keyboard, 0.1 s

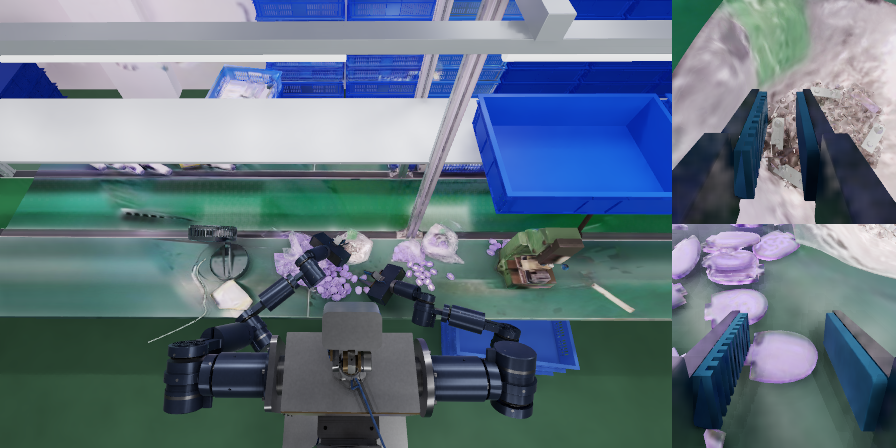R 105 1347 534, -67 56 48, 59 0 81, 35. L 27 1323 679, 52 65 56, 74 0 -68, 14. Camera 1365, -1 86 51, 100 1 0

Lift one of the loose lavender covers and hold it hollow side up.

L> a1 f1 x10
